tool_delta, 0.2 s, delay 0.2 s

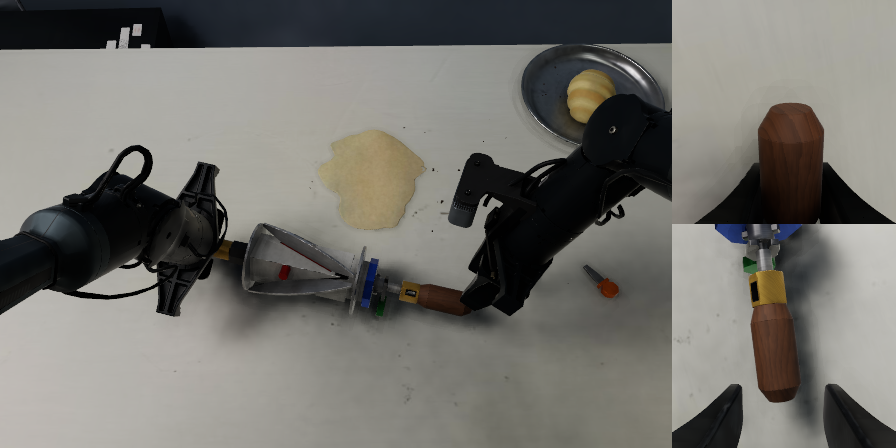R 152 565 250, -39 91 -15, 36 30 88, 41. L -154 604 314, 5 93 36, 24 -36 90, 27. Camera 640, 0 87 49, 100 0 0

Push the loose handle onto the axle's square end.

R477510487499510558501 L499495501548498500473
